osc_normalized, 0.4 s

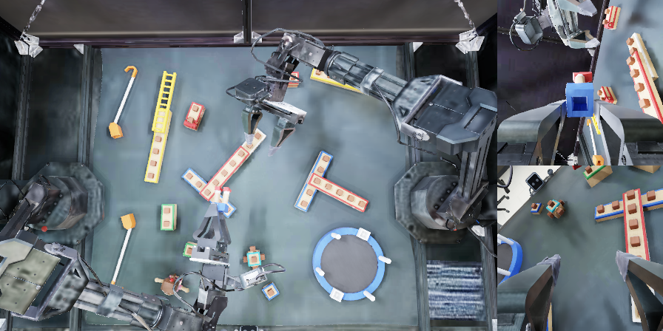R 126 -26 132, -85 30 -43, 49 74 -46, 53. L -16 65 168, 97 -13 -19, -21 -17 -96, 25. Camera 0 -7 853, 11 1 -99, 0 -100 -1

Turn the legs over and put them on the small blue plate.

[-0.219, 0.183, 0.059, 0.279, 0.207, 0.138, -0.76, 0.024, -0.082, -0.110, -0.102, -0.293, -0.145, 1.00]
